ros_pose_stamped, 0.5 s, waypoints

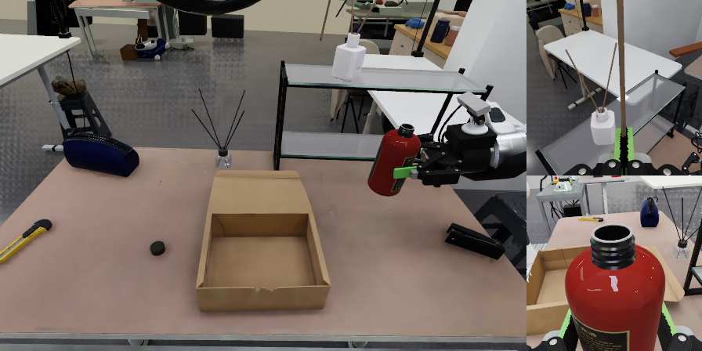R 421 -262 221, 9 97 -24, 100 -9 0, 70. L 495 -100 567, 66 -68 -33, -72 -69 0, 3. Camera -54 20 554, 78 -3 -62, 0 -100 4
right_pose: {position: {x: 0.4213, y: -0.2617, z: 0.2207}, orientation: {x: -0.583, y: -0.531, z: -0.454, w: 0.416}}
right_gripper: {position: 0.0699}
left_pose: {position: {x: 0.4950, y: -0.1005, z: 0.5667}, orientation: {x: 0.751, y: -0.318, z: 0.532, w: 0.227}}
left_gripper: {position: 0.0028}

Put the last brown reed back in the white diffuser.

right_pose: {position: {x: 0.4213, y: -0.2618, z: 0.2209}, orientation: {x: -0.582, y: -0.531, z: -0.454, w: 0.416}}
right_gripper: {position: 0.0295}
left_pose: {position: {x: 0.5410, y: -0.1279, z: 0.5673}, orientation: {x: 0.742, y: -0.305, z: 0.551, w: 0.230}}
left_gripper: {position: 0.0005}
